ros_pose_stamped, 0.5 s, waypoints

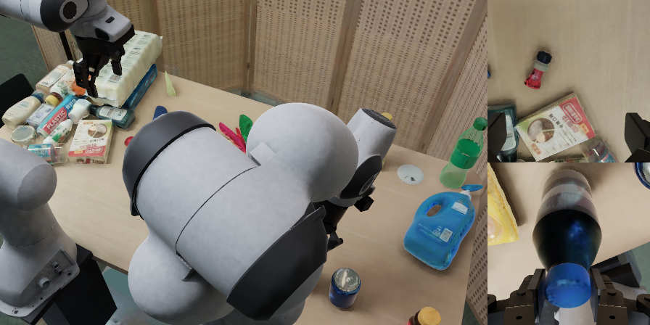R 222 -304 163, -37 20 -91, -47 -88 -1, 31. L 329 258 310, 1 1 -100, -100 -2 -1, 85. Camera -305 -441 1023, 59 31 -75, 47 -89 0
right_pose: {position: {x: 0.2224, y: -0.3042, z: 0.1627}, orientation: {x: -0.949, y: 0.234, z: 0.206, w: 0.054}}
right_gripper: {position: 0.0310}
left_pose: {position: {x: 0.3293, y: 0.2576, z: 0.3100}, orientation: {x: -0.715, y: 0.699, z: 0.001, w: 0.007}}
left_gripper: {position: 0.0850}

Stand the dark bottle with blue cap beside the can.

right_pose: {position: {x: 0.2248, y: -0.3087, z: 0.1605}, orientation: {x: -0.950, y: 0.232, z: 0.203, w: 0.048}}
right_gripper: {position: 0.0004}
